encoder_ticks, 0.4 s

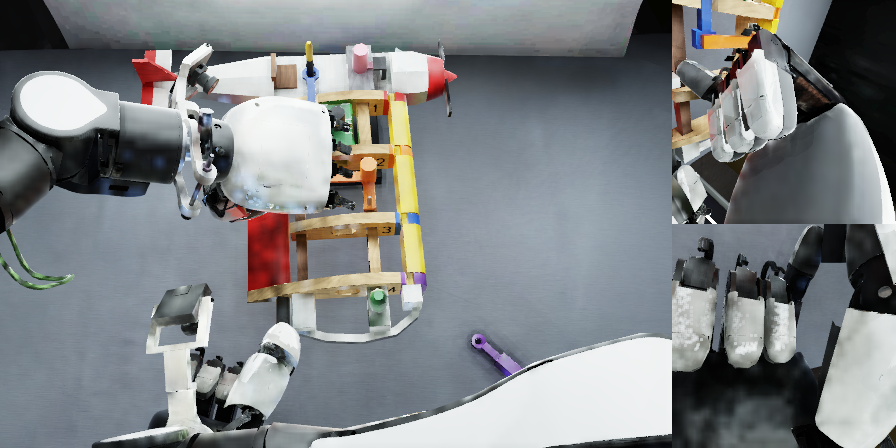R joints -21 -128 83 -32 -80 -123, 362 103 96, 57 -76 -32, 6 -35 93, 17, tips 38 93 68, 40 51 74, 25 72 4, 40 72 -9, 54 69 -26. L joints 19 -73 93 103 -54 4, 498 107 119, -23 -5 -97, 6 -100 3, 16, tips 31 -90 67, 31 -49 67, 17 -69 6, 31 -69 -8, 46 -70 -20. Camera 169 52 745, 44 0 -90, 0 -100 0
1814,591,2990,1680,1138,646,17,38,93,68,40,51,74,25,72,4,40,72,-9,54,69,-26,2264,1215,3108,3220,1434,2088,16,31,-90,67,31,-49,67,17,-69,6,31,-69,-8,46,-70,-20

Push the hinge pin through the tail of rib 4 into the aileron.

1813,591,2990,1677,1137,648,28,38,96,69,40,51,74,25,72,4,40,72,-9,54,69,-26,2264,1215,3106,3220,1433,2086,26,31,-91,68,31,-49,67,17,-69,6,31,-69,-8,46,-70,-20
